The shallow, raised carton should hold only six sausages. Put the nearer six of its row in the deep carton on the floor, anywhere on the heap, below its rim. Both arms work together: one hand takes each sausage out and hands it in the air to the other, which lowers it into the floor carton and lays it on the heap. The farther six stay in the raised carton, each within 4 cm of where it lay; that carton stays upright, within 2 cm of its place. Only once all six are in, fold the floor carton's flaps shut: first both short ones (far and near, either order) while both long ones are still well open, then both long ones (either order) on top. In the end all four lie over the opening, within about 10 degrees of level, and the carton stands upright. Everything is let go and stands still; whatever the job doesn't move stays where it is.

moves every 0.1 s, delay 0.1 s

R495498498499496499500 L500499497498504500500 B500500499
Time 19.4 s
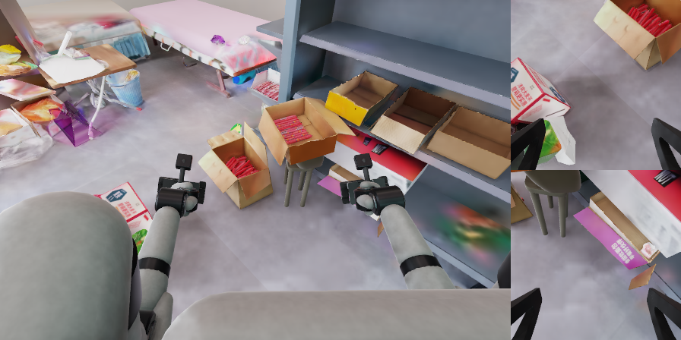C546 R582653386514568572598479501089e571597270 L440652386485566574598521501089e452597269

R489497496499492499500 L499498494496507500500
R481494493498486499495 L497497491494512499490
R479494489497483498495 L497497488493515499490
R478493488497482497493 L495496486492517500488
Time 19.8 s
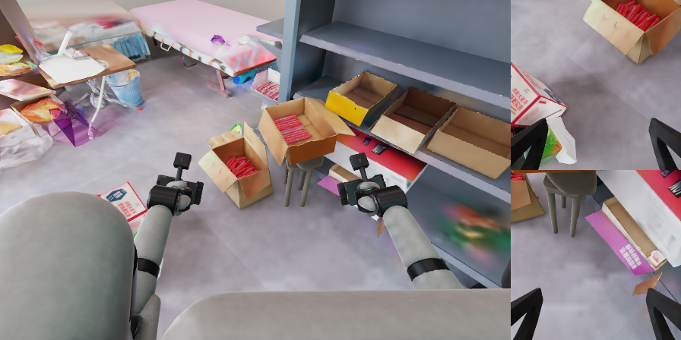C546 R577651385505568573597478514086e575596268 L440650384495569572598519489082e447595268

R478493488497482496500 L495496485492517500494
R477493488497481496494 L496496486491517500489
R478493488497481497500 L495493488492517500493
R479492489497481497494 L495491488492518499489
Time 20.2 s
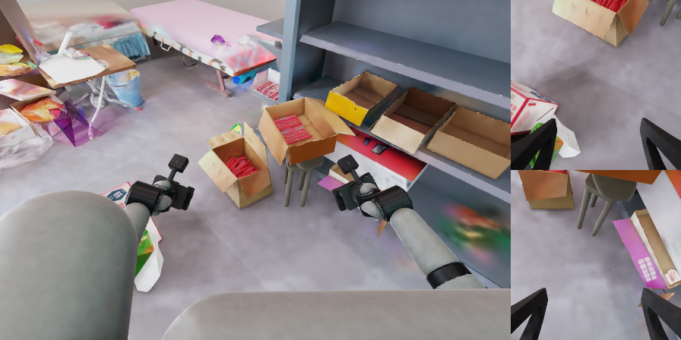C546 R567648380488571569589476540078e584593265 L440649379512577563592515464068e435589266

R478489491498481496500 L494492488492518499493
R477486493499480497493 L496492488493518500489
R477487493499480497495 L496492489493517500493
R478488492499481497494 L494494488493516500489
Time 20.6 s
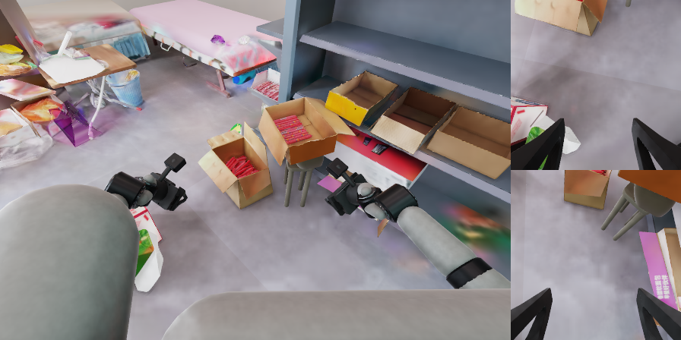C546 R558646375473575561574476563070e592587265 L439647374527583549581508442054e425581266

R476488492499481497500 L493493488493516500493
R477488492499480497494 L494494491494514500493
R477488492499480497495 L494495493495511500500
R478487492499481497493 L495497496498506501500
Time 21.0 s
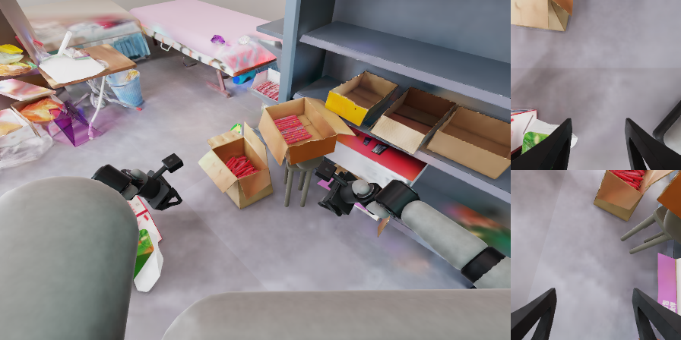C546 R548643370461578549553476581062e598581268 L438644370538585535568500426043e420573268

R476487492498481497500 L497499498
R476487492498481497494 L498501499
R477488493499481497500 L498501499
R478489492499481497494
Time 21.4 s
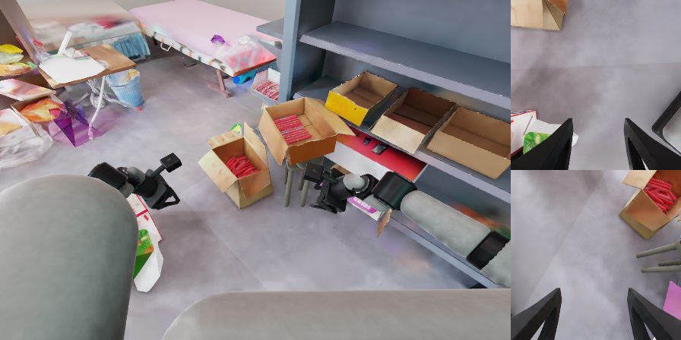C546 R538639366452580535529477593054e600576272 L438644369539586533565500424043e419572269

R478490491498481497500
R480491491498481497494
R481491493499483497500
R485493496499489499500
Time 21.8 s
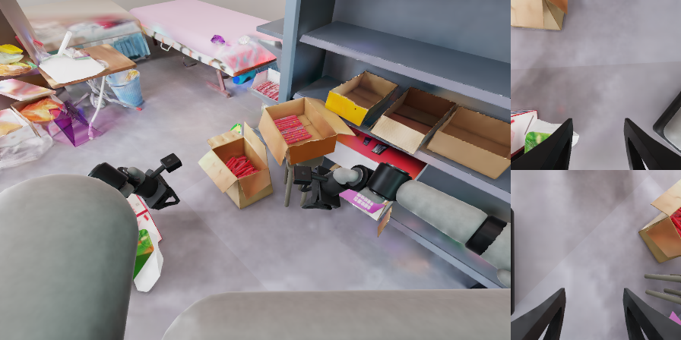C546 R530636361448583519502479598047e600572277 L437644369538586533565500424043e419572269

R486494497499491499500
R488496496499491499500
R488495496500491499500
R490496498500493499500
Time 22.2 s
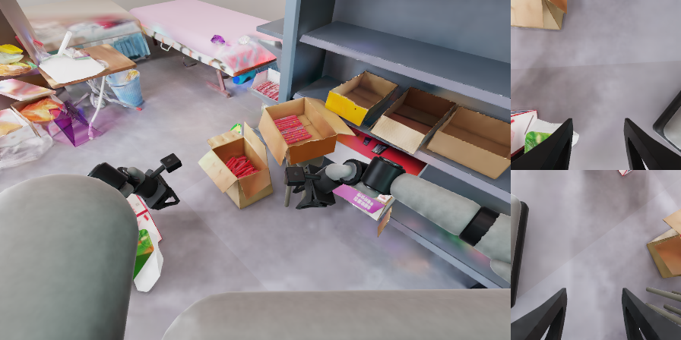C546 R525634359447584511489481597046e599570280 L437644369538586533565500424043e419572269

R493498498499495499500
R493498498499495499494
R493497498500494499494
R492496498500494499500
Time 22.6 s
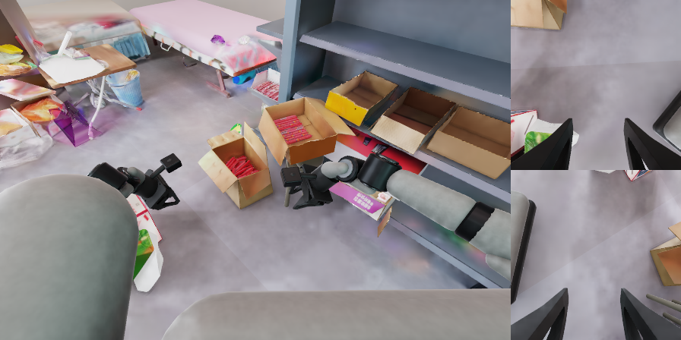C546 R523633358447585506482482597042e598570281 L437644369538586533565500424043e419572269

R492497498500494499500
R495498499500497499500
R498499500
hold
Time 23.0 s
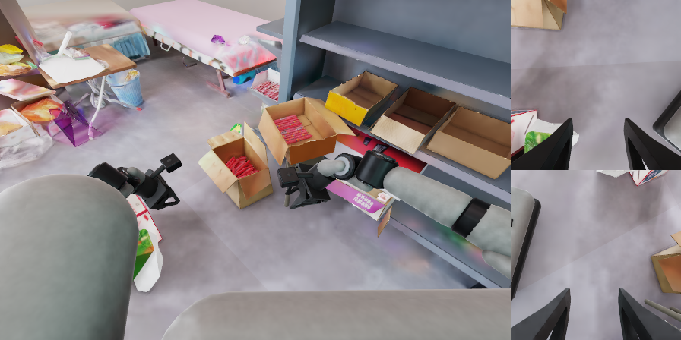C546 R521632357448585503476482595040e597569283 L437644369538586533565500424043e419572269

hold
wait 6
B505499500
B510498500
B514497500
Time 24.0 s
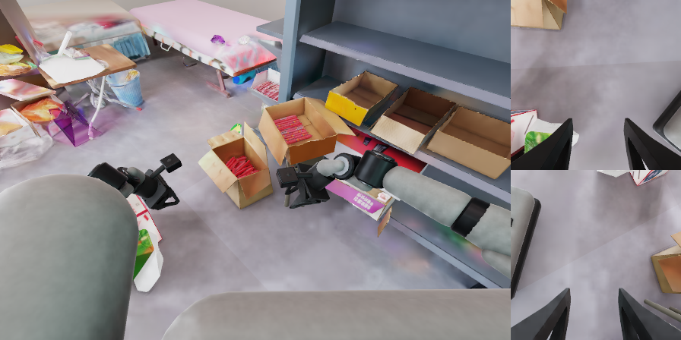C546 R520632357448585503476482595040e597569283 L437644369538586533565500424043e419572269

B518495501
B519495501
B519495500
B519495500
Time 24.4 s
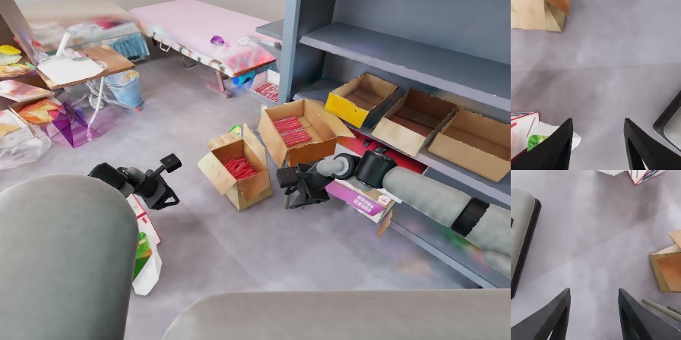C546 R524634355448585503476482595040e601571281 L441646367538586533565500424043e422574266

B519495500
B518495501
B519495501
B519495500
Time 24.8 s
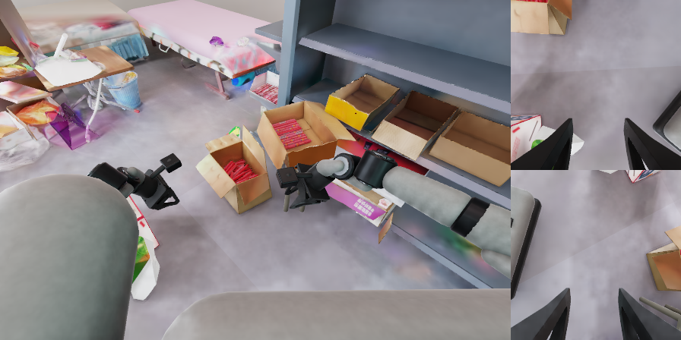C546 R523640355448585503476482595040e600576280 L440651366538586533565500424043e421579266

B519495500
B519495500
B519495500
B518495501
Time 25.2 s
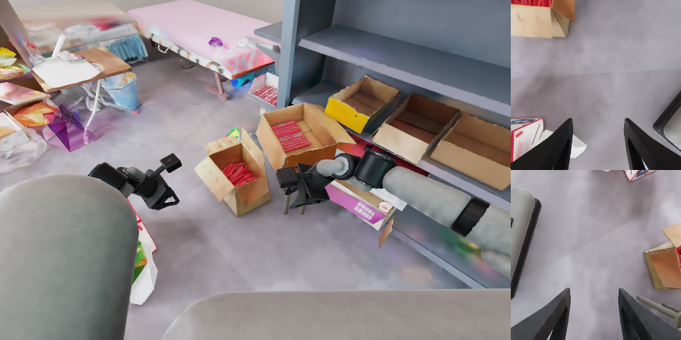C546 R524638355448585504477482596040e600575279 L442650367539586533564500423043e422578267

B518495501
B518495500
B519495501
B519495501
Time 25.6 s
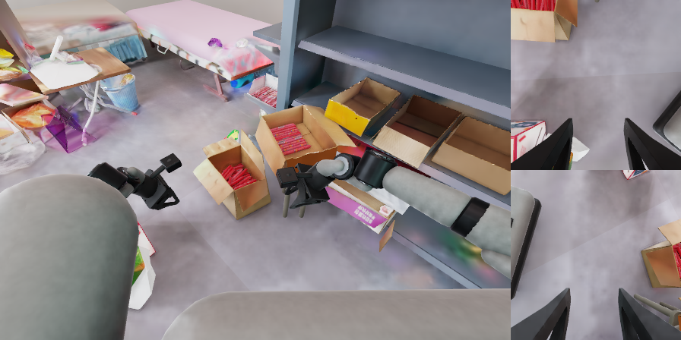C546 R522638353448585503476482595040e599575278 L439650365539586533564500424043e420578265

B519495501
B519495500
B519495500
B519495501
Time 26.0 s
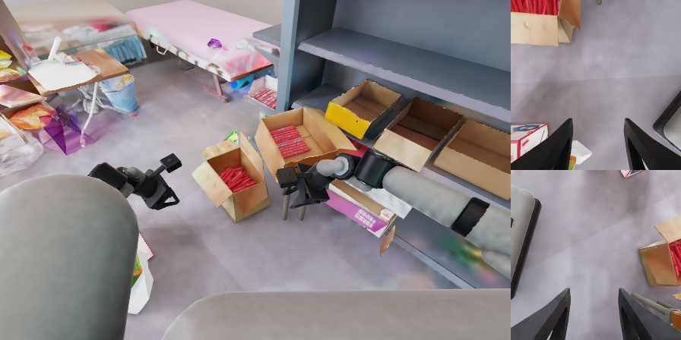C547 R523640352448585503475482595040e601577278 L440652364538586533565500424043e422580263

B519495501
B519495501
B519494500
B519494500
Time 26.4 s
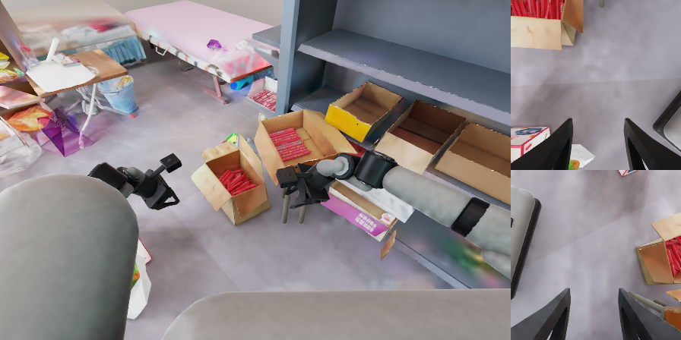C546 R529639353448585503475482595040e606576279 L446651365538586533565500424043e428579264

B519495501
B519495501
B518495500
B518495500
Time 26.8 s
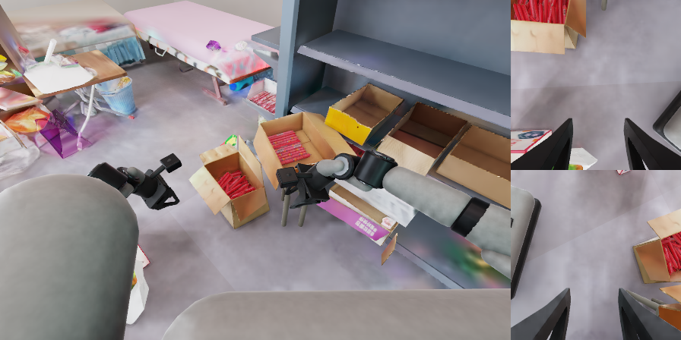C546 R522638356448585502475482595040e600575282 L439650367538586533566500425043e421578266

B518495501
B519495501
B519495500
B519495501
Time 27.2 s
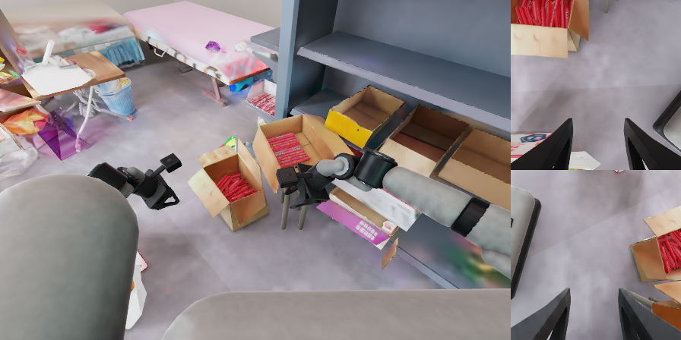C546 R521635353448585504477482596040e597571278 L438646366539586533564500423043e419574266

B519495501
B519495500
B519495500
B519495501
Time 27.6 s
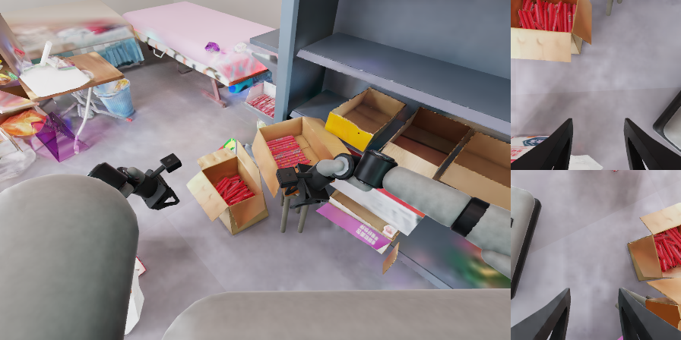C547 R526644352448585503476482595040e603581277 L443656364538586533565500424043e424583263

B519495501
B519495501
B519495500
B519495500
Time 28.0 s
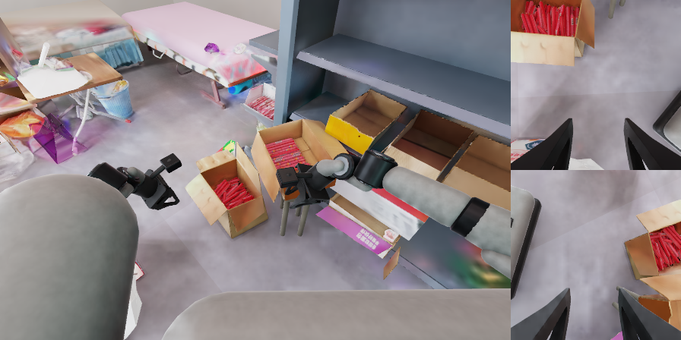C547 R523640354448585503475482595040e600577280 L440652365538586533565500424043e422580265

B518495501
B518495501
B518495500
B519495500
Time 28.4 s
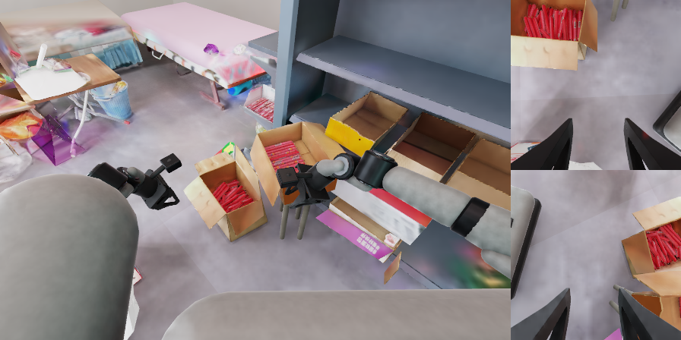C546 R522640353448585503475482595040e600577279 L440652365538586533565500424043e421579265

B519495501
B519495501
B519495500
B519495500
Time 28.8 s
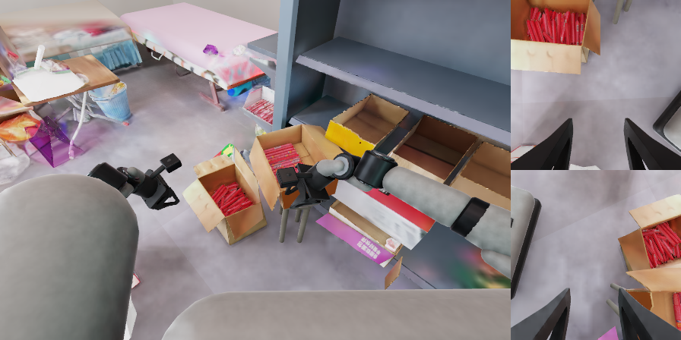C546 R521638355448585503476482595040e598575280 L438650367538586533565500424043e420578266

B519495501
B519495501
B519495501
B519495500
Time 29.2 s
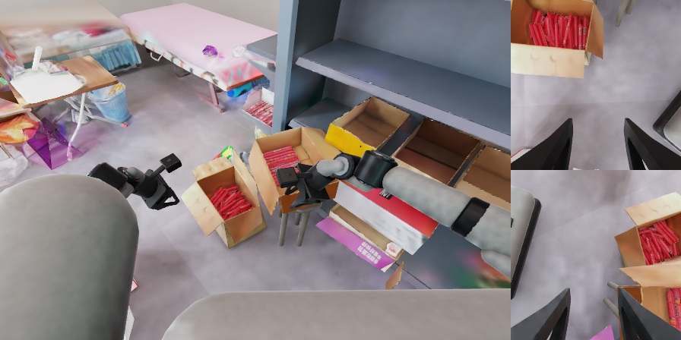C546 R522639355448585503476482595040e599575281 L439651367538586533565500424043e421578267

B519494501
B518494501
B518494500
B518495500
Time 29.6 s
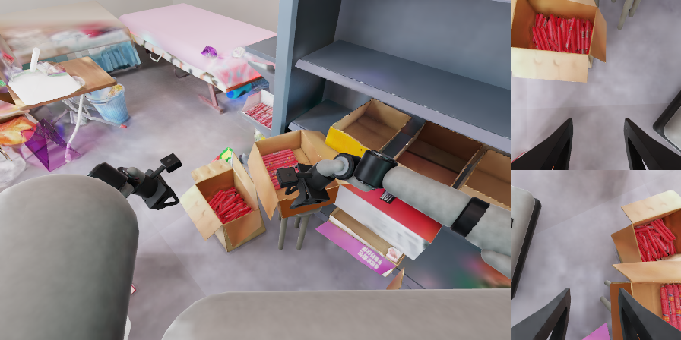C546 R521639354448585503475482595040e598576280 L438651366538586533565500424043e420578265

B519495501
B519495501
B519495501
B519495500
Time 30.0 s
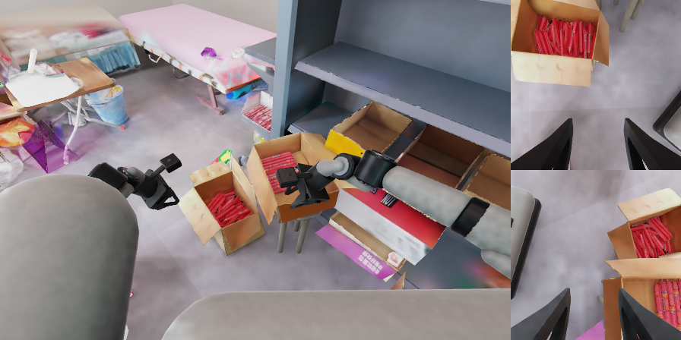C546 R520637351448585503476482595040e596574276 L437649364539586533564500423043e417577263

B519495500
B519495501
B519495501
B519495500
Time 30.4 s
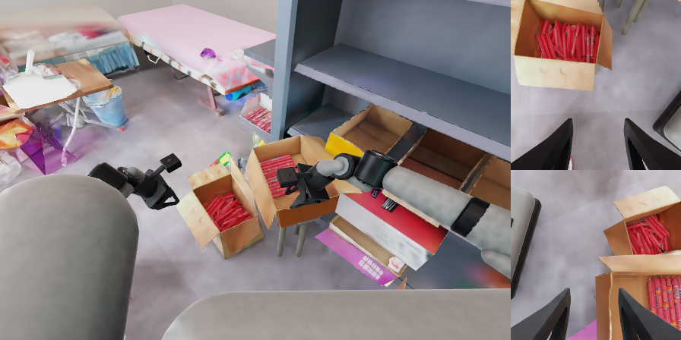C546 R520638354448585503476482595040e597575279 L438650366539586533565500424043e419578265

B519495500
B519495501
B519495501
B518495501
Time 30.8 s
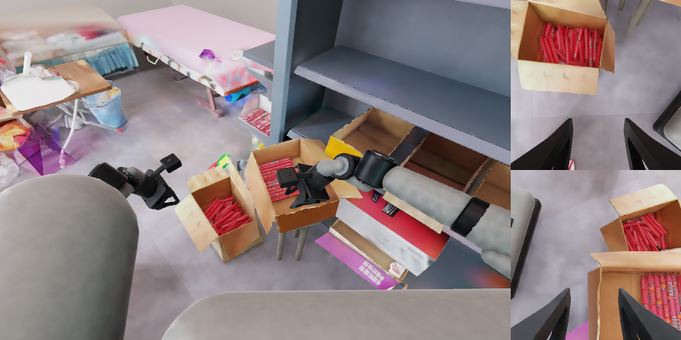C546 R524636358448585502474482595040e602573285 L441648369538586534566500425043e424575268

B518495501
B518495500
B519495500
B519495500
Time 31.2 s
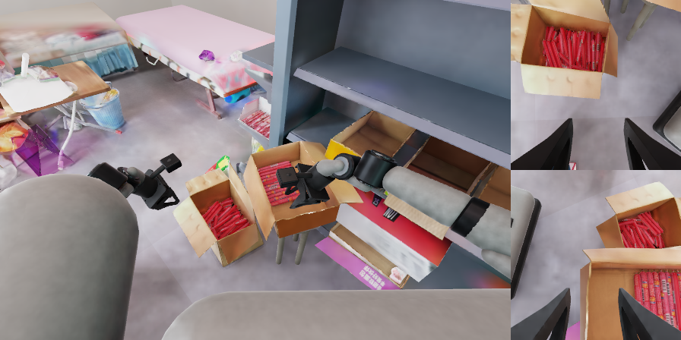C546 R521638354448585503476482595040e598575279 L438650365538586533565500424043e420578265

B519495501
B519495501
B519495501
B519495500
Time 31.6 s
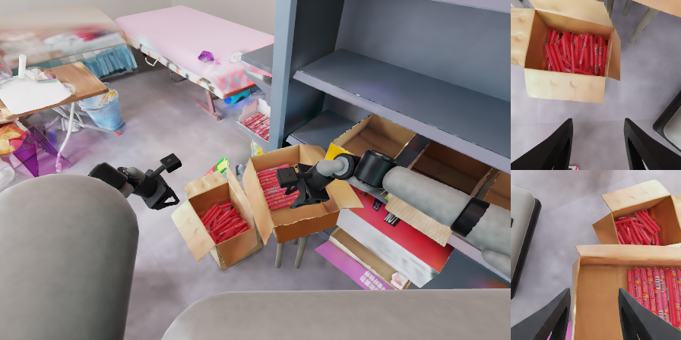C546 R525640355448585503475482595040e603576281 L442652366538586533565500424043e425579266

B519495500
B519495501
B519495501
B519495501
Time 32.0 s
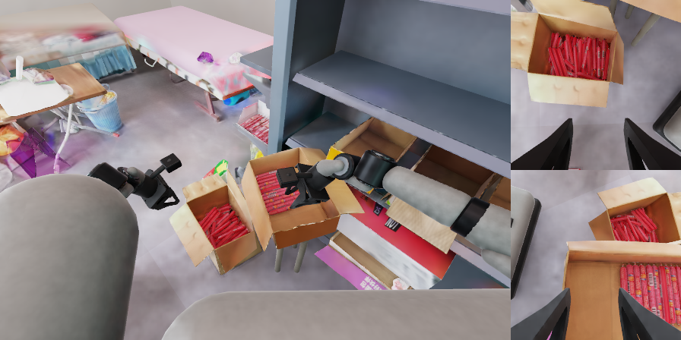C546 R521638355448585503476482595040e598575281 L438650367538586533565500424043e420578267

B518495501
B518495500
B518495500
B519495500
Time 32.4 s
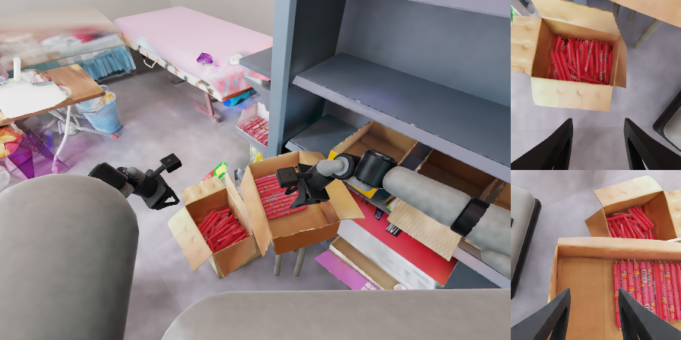C546 R523640353448585503475482595040e600576279 L440651365538586533565500424043e422579265

B519495501
B519495501
B519495501
B519495500
